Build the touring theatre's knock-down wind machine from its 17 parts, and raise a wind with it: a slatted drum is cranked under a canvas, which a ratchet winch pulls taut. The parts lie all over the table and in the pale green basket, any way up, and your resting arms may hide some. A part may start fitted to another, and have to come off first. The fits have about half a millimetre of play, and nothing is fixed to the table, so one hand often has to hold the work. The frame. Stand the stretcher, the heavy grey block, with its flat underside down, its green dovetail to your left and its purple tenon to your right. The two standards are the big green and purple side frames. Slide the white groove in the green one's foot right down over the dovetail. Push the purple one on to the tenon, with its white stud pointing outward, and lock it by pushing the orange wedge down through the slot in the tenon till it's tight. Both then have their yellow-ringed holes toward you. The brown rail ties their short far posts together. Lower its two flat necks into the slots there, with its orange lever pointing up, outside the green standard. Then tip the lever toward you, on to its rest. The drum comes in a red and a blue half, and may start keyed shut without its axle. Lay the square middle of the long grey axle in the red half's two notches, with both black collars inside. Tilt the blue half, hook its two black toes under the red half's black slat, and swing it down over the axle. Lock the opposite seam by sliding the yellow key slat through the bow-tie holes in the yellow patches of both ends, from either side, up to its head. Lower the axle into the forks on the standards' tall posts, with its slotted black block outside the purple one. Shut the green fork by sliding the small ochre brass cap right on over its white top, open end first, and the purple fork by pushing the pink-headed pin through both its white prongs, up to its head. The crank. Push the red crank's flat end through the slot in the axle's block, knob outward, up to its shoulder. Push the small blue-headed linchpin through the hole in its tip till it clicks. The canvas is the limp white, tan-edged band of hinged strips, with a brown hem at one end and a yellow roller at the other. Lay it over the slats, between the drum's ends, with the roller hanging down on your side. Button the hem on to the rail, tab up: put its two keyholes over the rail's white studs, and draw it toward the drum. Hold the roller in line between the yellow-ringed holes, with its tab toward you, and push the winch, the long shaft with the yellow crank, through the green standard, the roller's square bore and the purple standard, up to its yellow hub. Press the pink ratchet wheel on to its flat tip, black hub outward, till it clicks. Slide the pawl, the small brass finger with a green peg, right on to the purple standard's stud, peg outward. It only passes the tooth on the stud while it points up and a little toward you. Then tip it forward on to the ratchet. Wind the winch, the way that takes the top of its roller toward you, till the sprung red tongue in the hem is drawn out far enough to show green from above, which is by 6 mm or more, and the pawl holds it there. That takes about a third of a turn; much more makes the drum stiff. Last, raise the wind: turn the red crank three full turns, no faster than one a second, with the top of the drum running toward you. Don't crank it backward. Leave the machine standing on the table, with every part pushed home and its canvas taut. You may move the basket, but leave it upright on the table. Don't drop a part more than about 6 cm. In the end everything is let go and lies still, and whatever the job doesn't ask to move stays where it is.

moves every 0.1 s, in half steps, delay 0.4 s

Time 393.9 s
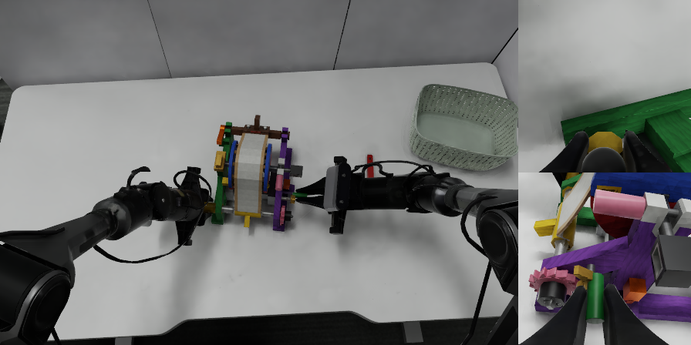C564 R518700331415549520512482598009 L473710328529590531511464593020

R489500502
R487500503
R484500503
R483498502
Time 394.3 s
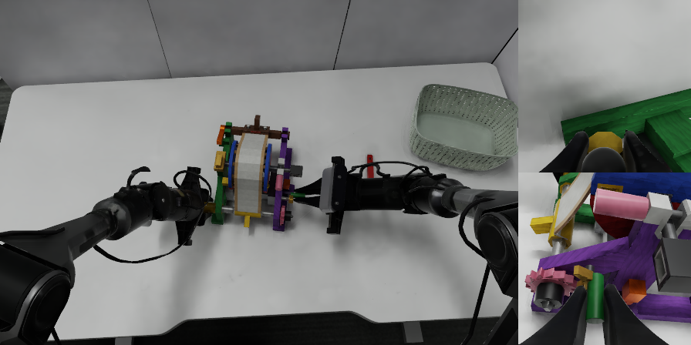C564 R517700331416551521512481597009 L473710328529590531511464593020

R481498503
R483500502
R483498502
R487498503
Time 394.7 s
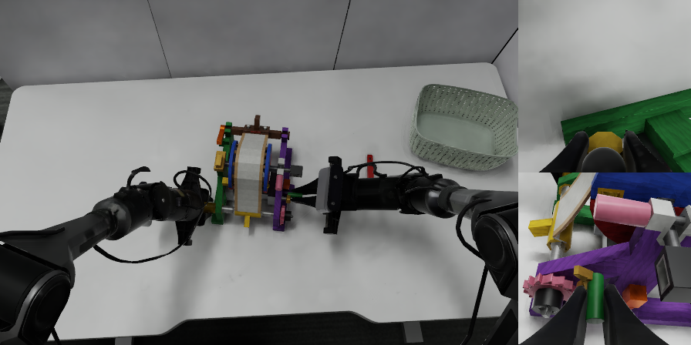C564 R515701331417552521512480597009 L473710328529590531511464593020

R491498502
R493500501
R493500501
R493498501
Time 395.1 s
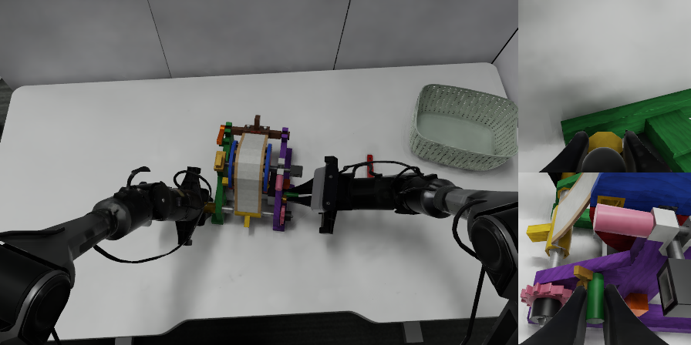C564 R514701331417552521512480597009 L473710328529590531511464593020

R494498502
R496500501
R496500501
R500500500
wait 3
R499500498510500499492
R499500498520500499492
R497500497529500496492
R499500496533500495492
R499500496536500496492
R499500496537500494492
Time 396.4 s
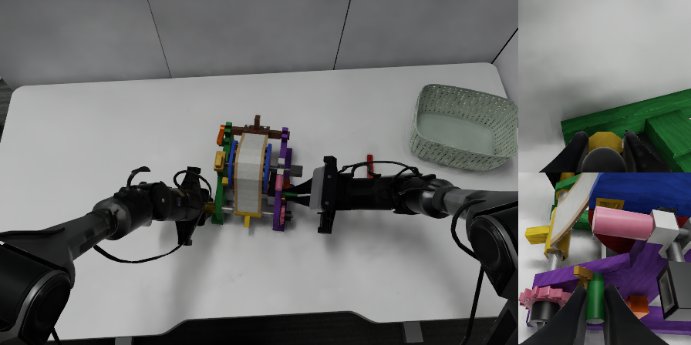C564 R513701331417551522513479597009 L473710328529590531511464593020

R499500496536500493492
R499502496536500493492
R498502494539500493492
R498502494540498492492
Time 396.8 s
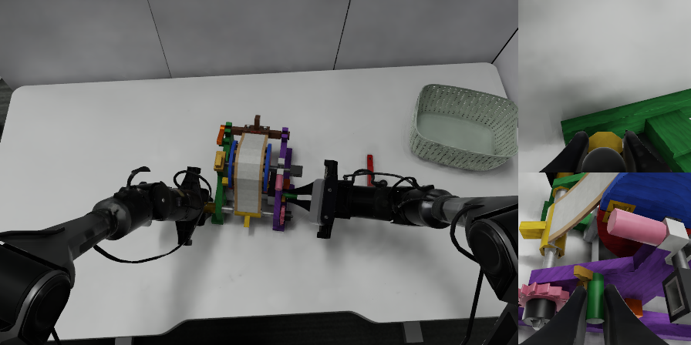C564 R513701331417547531513463592009 L473710328529590531511464593020

R500502494546498492492
R500502494552500493492
R500502494539500496514
R500502497521500497500
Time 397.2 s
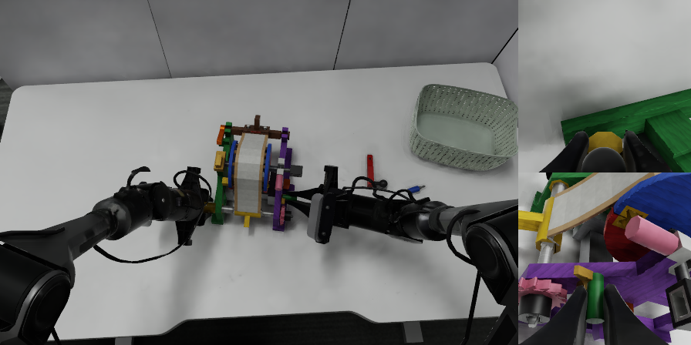C564 R513700331419543540512445582009 L473710328529590531511464593020

R500502497506498498500
R502508490500498497491
R501508489499498496491
R501508489499496496495
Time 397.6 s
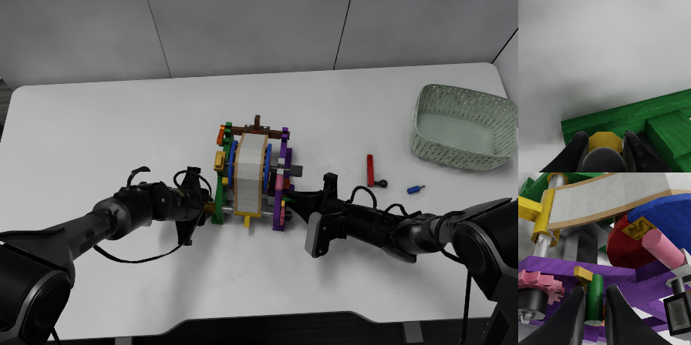C564 R513700331420534550510426567016 L473710328529590531511464593020

R502504493
R502504493
R503504495
R502508490
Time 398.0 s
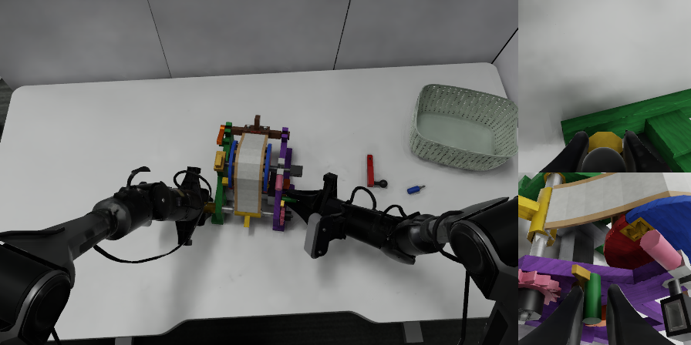C564 R513700331420533550510425565014 L473710328529590531511464593020

R501512486
R501510489
R500506494
R502504499
R502504499
R503504500
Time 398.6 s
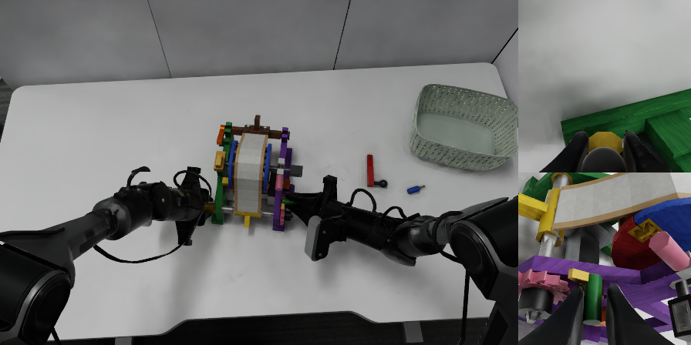C564 R513701329420534549508425566013 L473710328529590531511464593020

R501504502
hold
hold
hold
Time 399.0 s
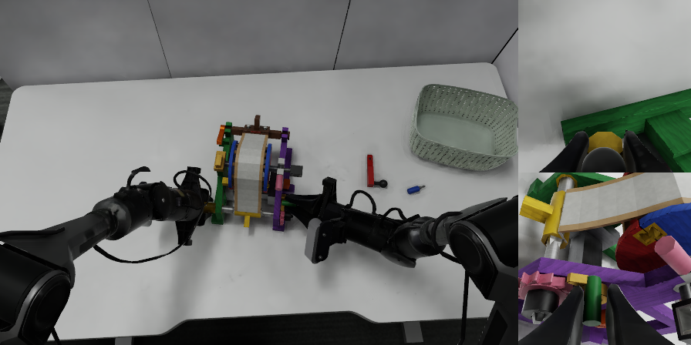C564 R513701329420534549508425565013 L473710328529590531511464593020

hold
R500498503501502502506 L500500497500500500514
R498496501500500500506 L499500498500500500510
R522488486 L492480491500500500507
R545482472 L480458486
R549450484500506503500 L473442478
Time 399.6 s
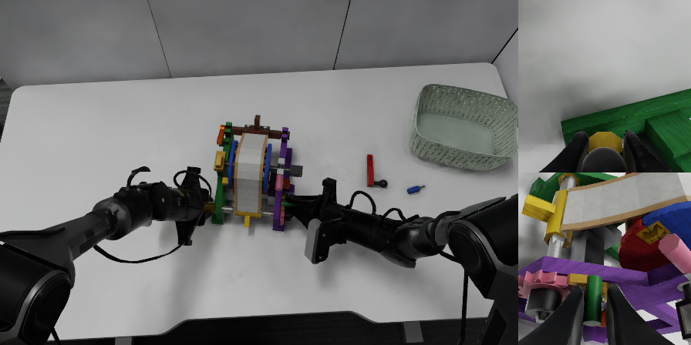C564 R513702329420534549508425566015 L473710328529590531511464593021

R541420504501512507500 L467438471
R526388530500522513500 L461444470494500502500
R519372547496530517500 L457452471493498501500
R518376561487538522500 L451474476485498495500
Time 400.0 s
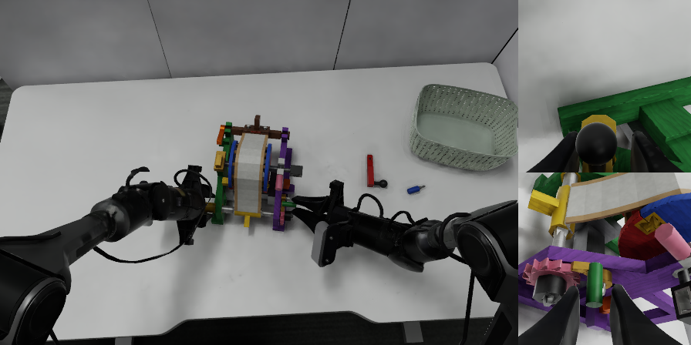C564 R517700327421535550508425566018 L474706327530590532511463592030

R520384575480546525500 L447490485478498487500
R521406582468550530540 L449494496479502476511
R521424585459554535540 L459490504481504466511
R517434575453552540540 L473496502488504474505
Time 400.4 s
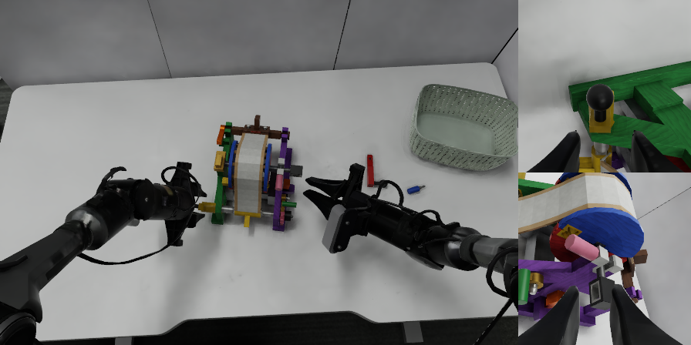C564 R521682331425529559522426563018 L470697324531590530510465593030

R515436564453552543540 L486498496493504485500
R509436547451548547534 L493500492496502495500
R504436536451544550516 L492500491
R492430518442544561500 L492502491
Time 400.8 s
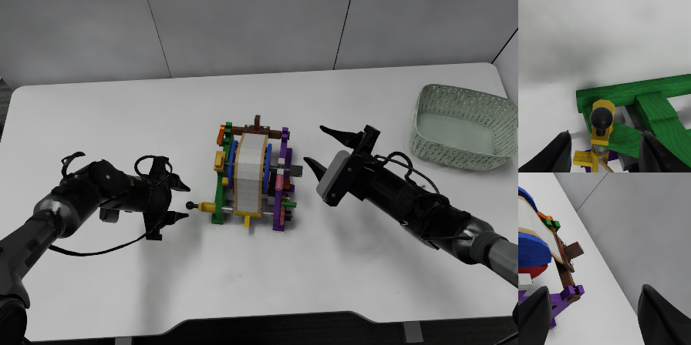C564 R524668345439529574550443564059 L463695325543587523505473596040

R481424503432546571500 L491502492
R481436493442536561500 L493502492
R484452487455526546500 L495502494
R476488478455520539500 L496502495
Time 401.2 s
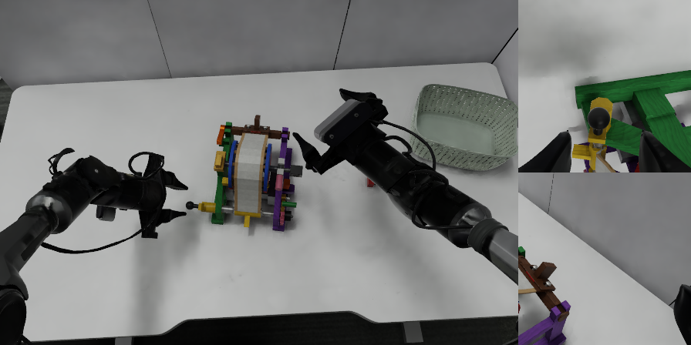C564 R525659353453538580581482556099 L463694325546586521505474596040

R467514473447520540500 L497502497
R463558469439522539500
R459596467433524536500
R472574477453516522500
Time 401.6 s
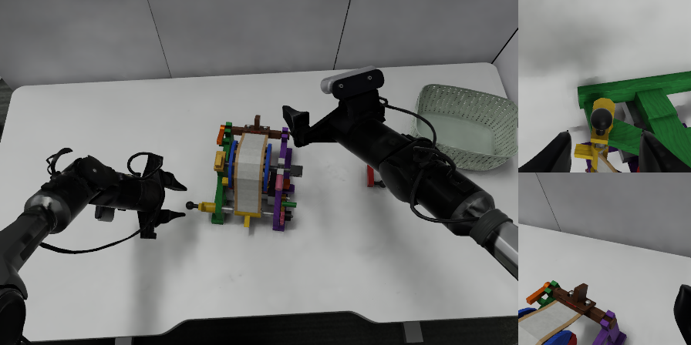C564 R521652353456547576590519540099 L462694324547586520505474597040

R487540485475510511500
R496510493491502502500
R499500496
R499500496
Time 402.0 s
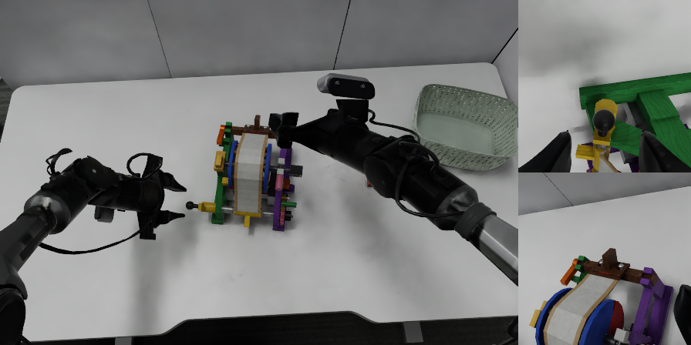C564 R515663347454562564586550514099 L462695324547586520505475597040

hold
hold
hold
hold
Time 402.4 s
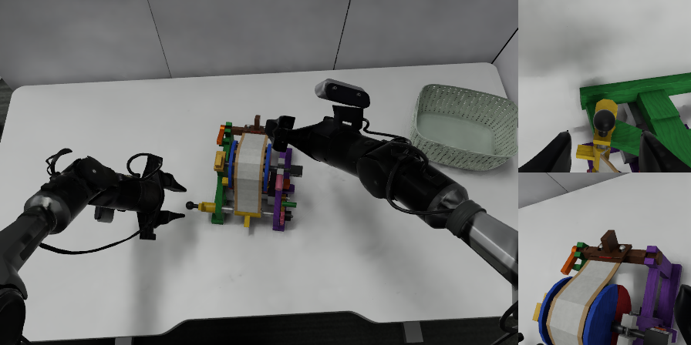C564 R514664347454563562585552511099 L462695324547586520505475597040

R500496500
R498496501
R498494501
R498496501 L507512502500500500488
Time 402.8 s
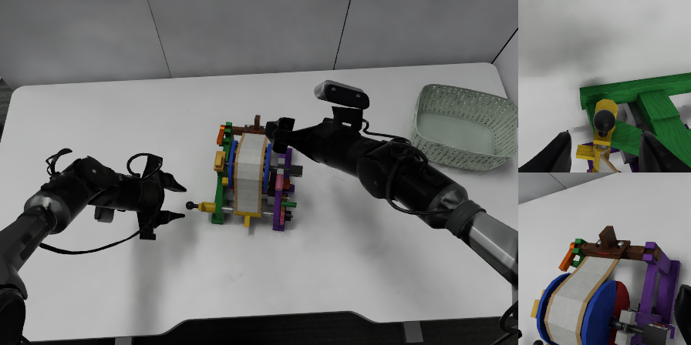C564 R514665346454564561585551511099 L462695324547586520505475597040

R501496502 L514524504500500500488
L516530507500500500494
L518532508
L516528507
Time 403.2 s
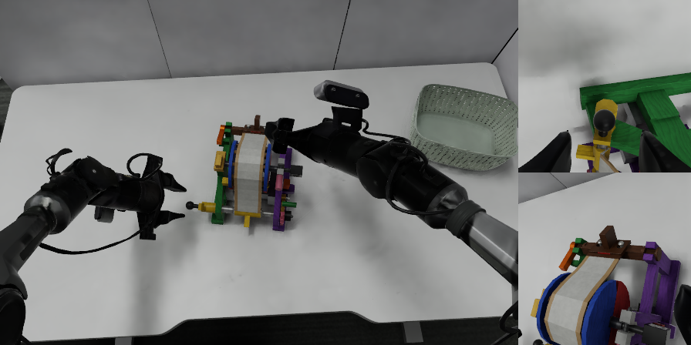C564 R514665346454564561585551511099 L462695324547586520505475597037

L516524507
L515522505
L512518505
L511518504
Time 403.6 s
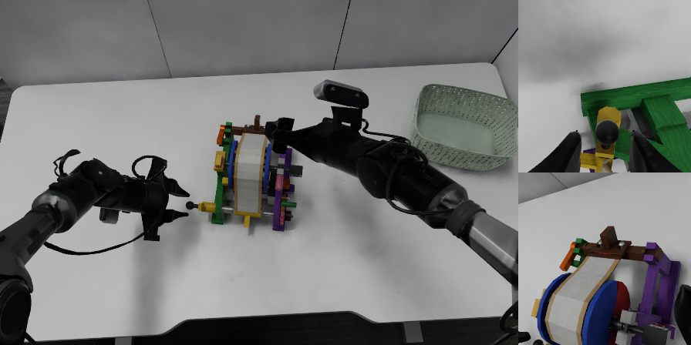C564 R514665346454564561585551511099 L463698324547586519506475597028

L512518505
L512518505
L511514504
L508510503
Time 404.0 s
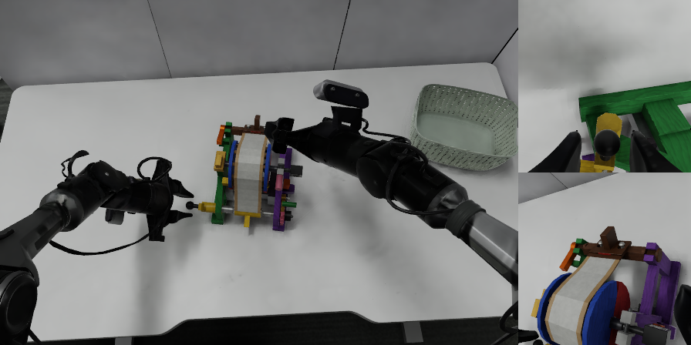C564 R514665346454564561585551512099 L465701325547586520506475597028

L507508502
L506506500
L506506500497500500472
L506506500497500500472
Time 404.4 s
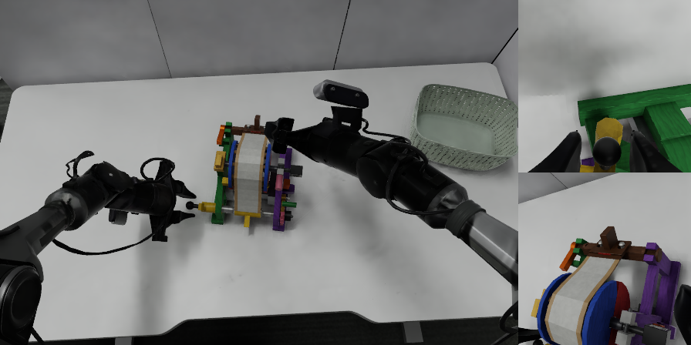C564 R514665346454564561585551512099 L466702325547586520506475597028

L504504502499500498485
L504504502500500500485
L504504502500500500485
L504504502
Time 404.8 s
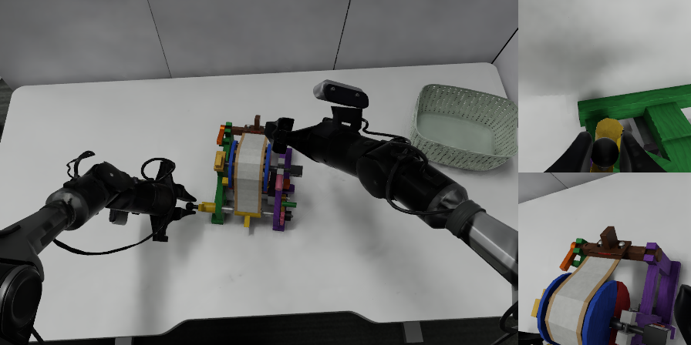C564 R514665346454564561585551512099 L466703325547586519506475597016

L504504502
L504504502
L504504502
L504504502
L504504502
L504504502
L504504499
L502498496
L499494493
L498496489
L498498483
L497502479
L497504481
L498508483
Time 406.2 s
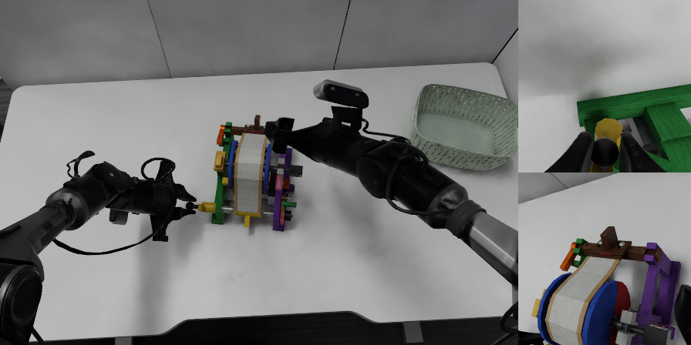C564 R514665346454564561585551512099 L466703325547586520506475597016

L497510484
L497514484
L498516486
L498520489
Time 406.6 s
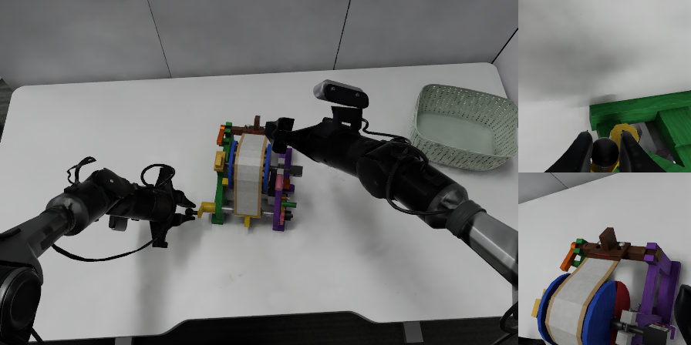C564 R514665346454564561585551512099 L465704323546587519505476597016

L498524489
L498528491
L498528494
L498520494
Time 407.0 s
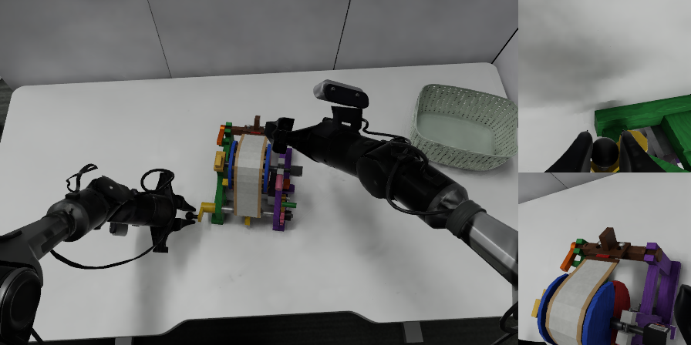C564 R514665346454564561585551512099 L465707321547586521505474596016

L497518497
L497518500
L497518500
L497516503
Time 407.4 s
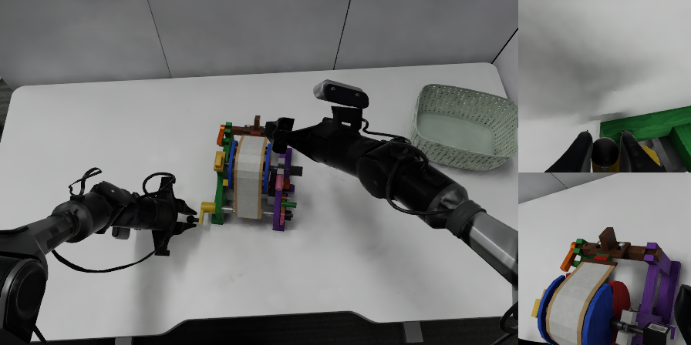C564 R514665346454564561585551512099 L465710321547586521505474596016

L498516504
L500514506
L500510506
L498506501
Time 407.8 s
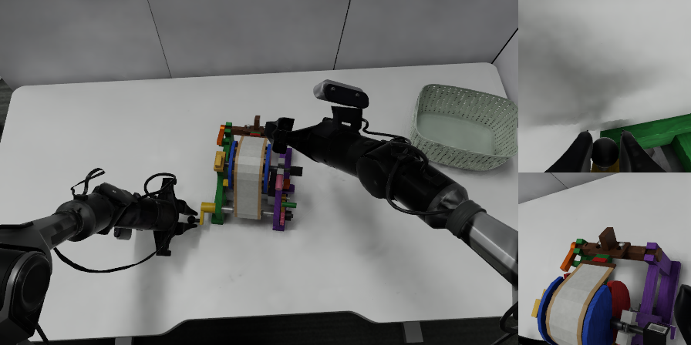C564 R514665346454564561585551512099 L465712322547586521505474596016

L498504501
hold
hold
hold
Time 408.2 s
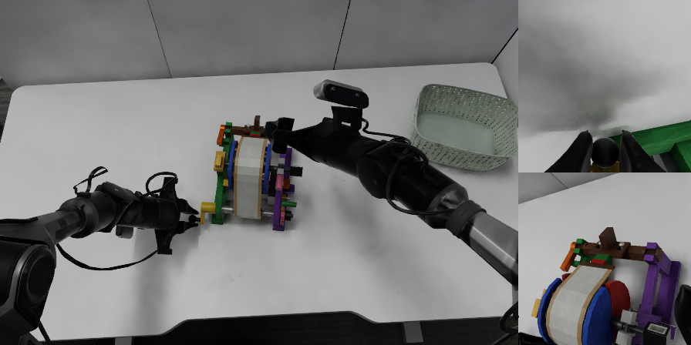C564 R514665346454564561585551512099 L465714323547586521505474597016

hold
hold
L499498496
L500494494
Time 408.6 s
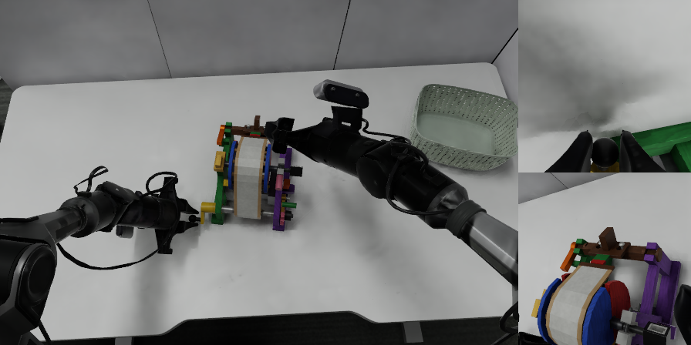C564 R514665346454564561585551512099 L465714323547586520505474597016

L500494494
L500494494
L500494494
L500494494
L500494494
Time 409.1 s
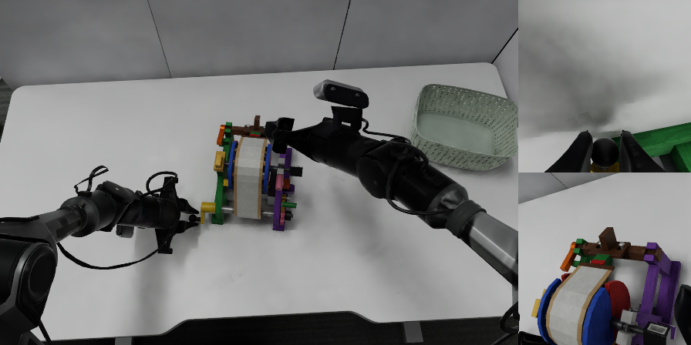C564 R514665346454564561585551512099 L465714323547586520505475597016

L500494494
L502496496
L502498496
hold
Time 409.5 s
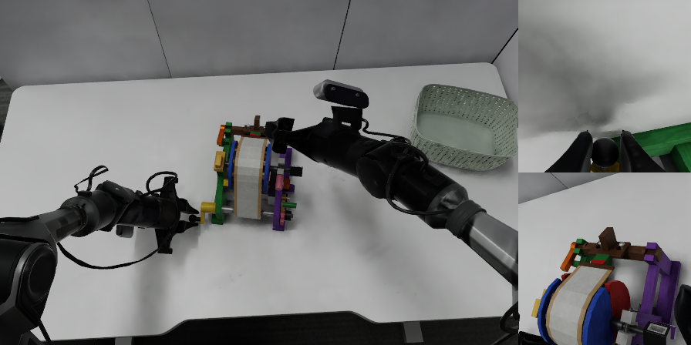C564 R514665346454564561585551512099 L465714323547586520505475597016

hold
hold
hold
hold
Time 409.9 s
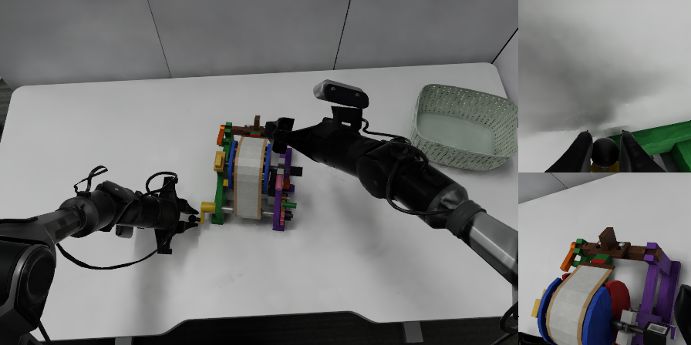C564 R514665346454564561585551512099 L465713323547586520505475597016

L500500500500500500514
L500500500500500500510
L502500499500500500506
L500498503
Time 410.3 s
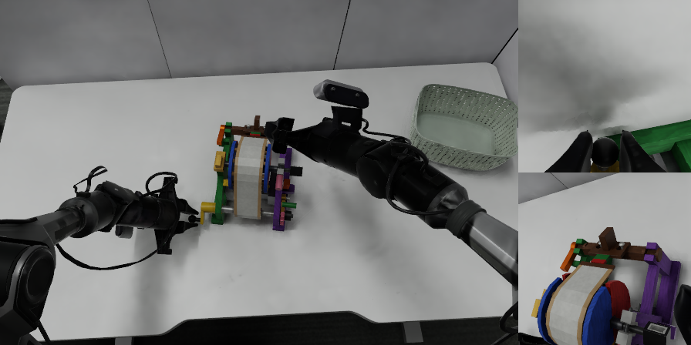C564 R514665346454564561585551512099 L465713323547586520505475597016

L500498506
L500496506
L491478502
L484460500
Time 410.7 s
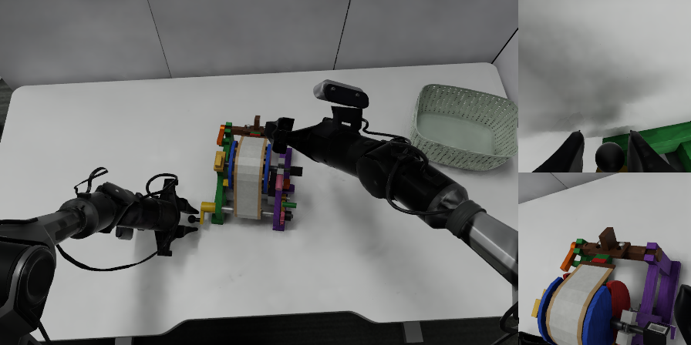C564 R514665346454564561585551512099 L466714322547586519506475597025

L480446499
L477442498
L483458502
L488476505
L492488507
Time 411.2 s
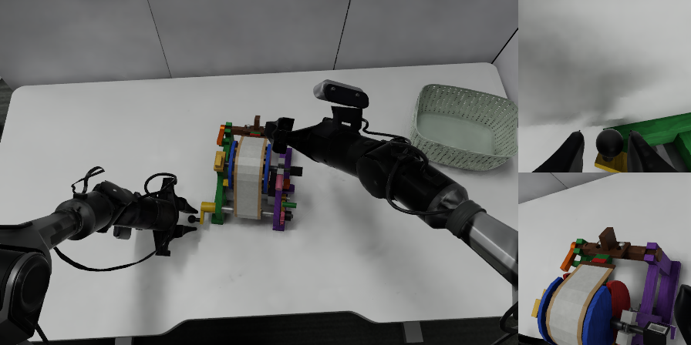C564 R514665346454564561585551512099 L465709321547586519506475597025

L495492510
L495492510
L495492510
L497494508
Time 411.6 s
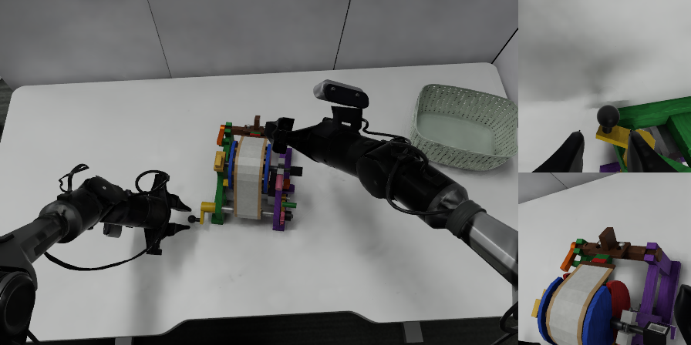C564 R514665346454564561585551512099 L463705320547586518507476597025

L498496504
hold
hold
hold
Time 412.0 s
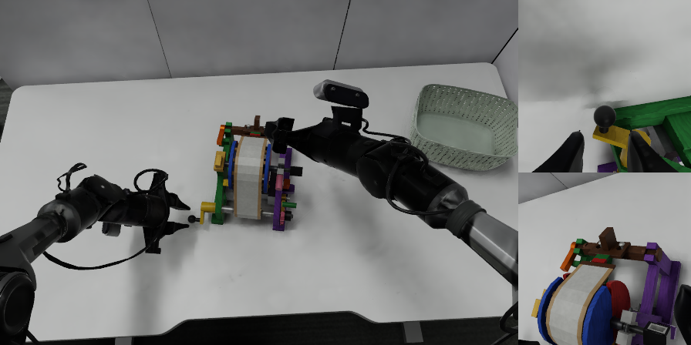C564 R514665346454564561585551512099 L462704321547586519506475597025

hold
R529536509494504487460 L484498506514514517517
R560570517489508472460 L469496513530528532517
R585598522483512462468 L459490522544538542508
R599618520479514457487 L455486528548542546500
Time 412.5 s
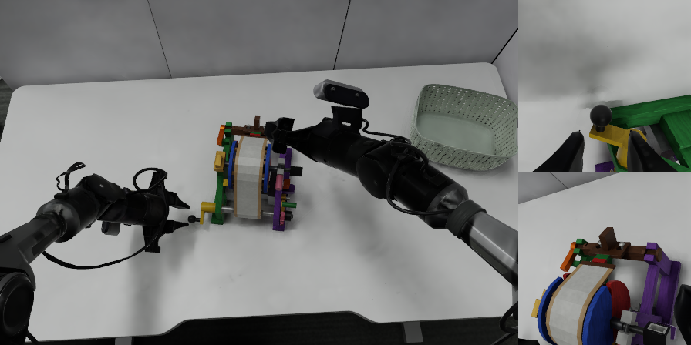C564 R514665346454564561585551512099 L462704321547586520506475597025

R607622514478514456500 L461480528548542546500
R611618510478514456500 L467474529549544545500
R616610506479514457500 L475466532552544545500
R619606500479514457500 L479460534552544545500
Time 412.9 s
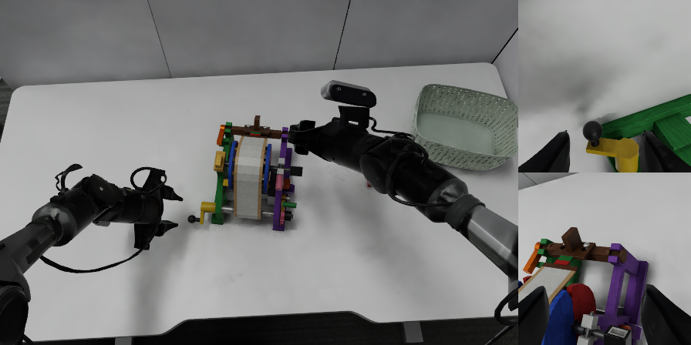C564 R525674350467573560592538505053 L456702324535589529526461588042

R624598494478514456500 L486452536552544545500
R627594491478514456500 L492446536551546544500
R589566490484510469500 L499446530548542540500
R550542491490506482500 L505446525546540535500
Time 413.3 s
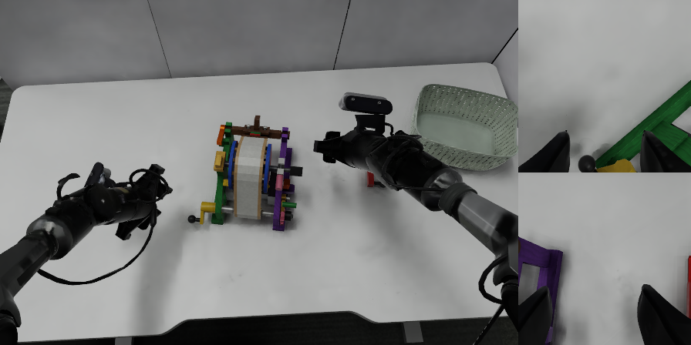C564 R542690351489584554599516495053 L450697330523585547556449566042

R521524490493502492500 L518426524556548541500
R511518491495500497500 L528406526569558549500
R509520489495500497500 L532408522565554545500
R509520489495500497500 L534420515555546537500
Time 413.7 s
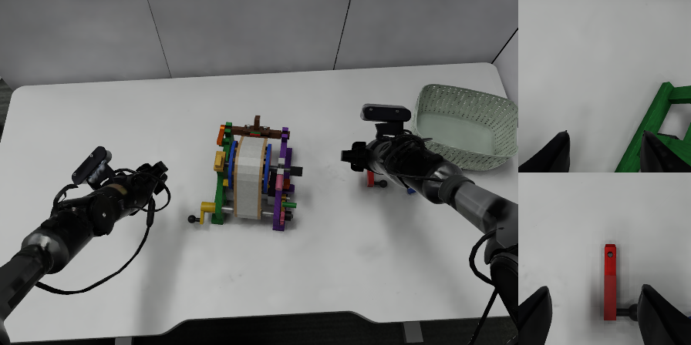C564 R557699351506588547599499489053 L448689335518577562577450540042

R508516491 L526452506533530519500
R505510496 L520478501515516508500
R503504500 L514494498506506500500
L510498499
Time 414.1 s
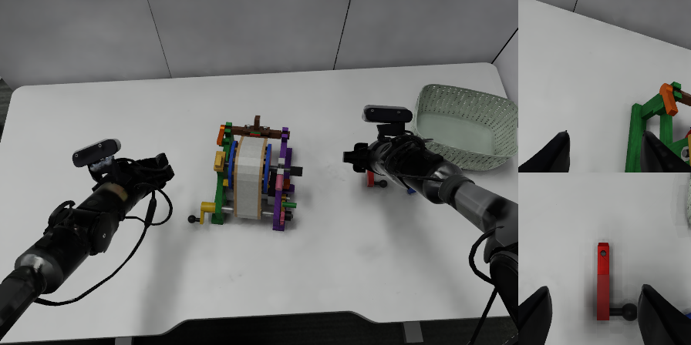C564 R558700351507588547599497489053 L451676339520558579594465502042

L510498499
L510496499
L507498499
L504500499
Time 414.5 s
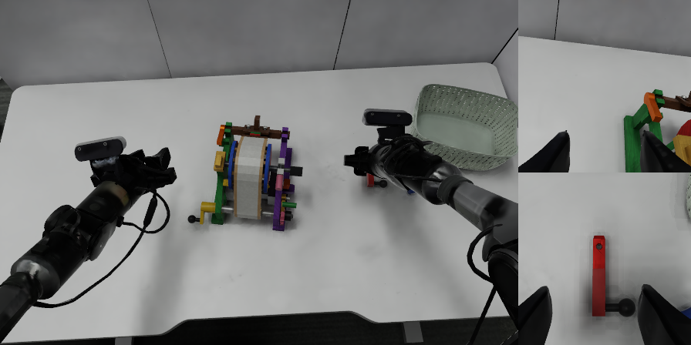C564 R559702350508589545599496489053 L452672340523553582596472491042

hold
hold
hold
hold
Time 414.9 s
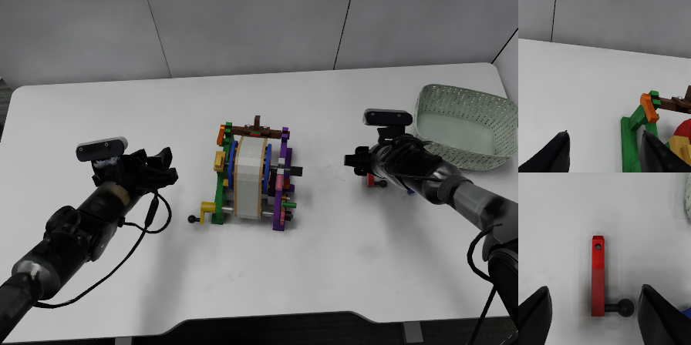C564 R559702350508589545599496489053 L453671340524552582595471490042

R502520511500500500482
R501538523501500502482
R502550533503500500491
R502548536
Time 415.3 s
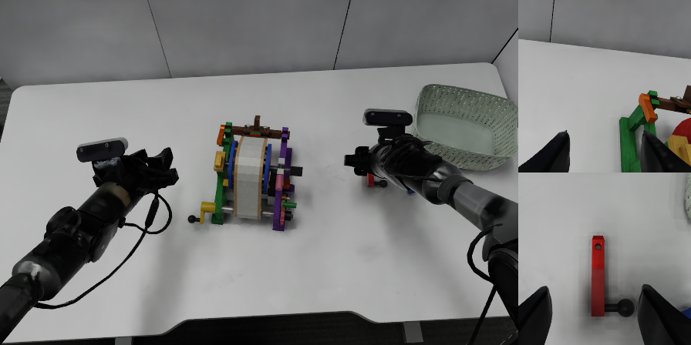C564 R559702350508589545599496489053 L454671340525551582595471489042

R499528530505502503500
R497520527505502503500
R497516527505502503500
R497516527504502505500
